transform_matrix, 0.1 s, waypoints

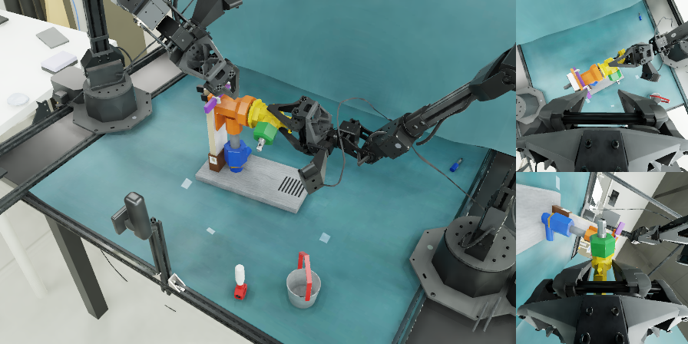R 5 -30 192, -4 100 -5, -38 3 92, 40. L -77 38 297, 52 -21 -83, -35 -94 1, 68. Camera -682 -439 796, 61 40 -69, 55 -84 0
right matrix: -0.923 -0.383 -0.044 0.005 -0.062 0.033 0.998 -0.030 -0.380 0.923 -0.054 0.192; gripper: 0.040
left matrix: 0.778 -0.353 0.520 -0.077 -0.285 -0.936 -0.209 0.038 0.560 0.014 -0.828 0.297; gripper: 0.068

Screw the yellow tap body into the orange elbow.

right matrix: -0.900 -0.435 -0.041 0.006 -0.057 0.023 0.998 -0.028 -0.433 0.900 -0.046 0.192; gripper: 0.000
left matrix: 0.780 -0.351 0.517 -0.077 -0.284 -0.936 -0.207 0.038 0.557 0.015 -0.830 0.297
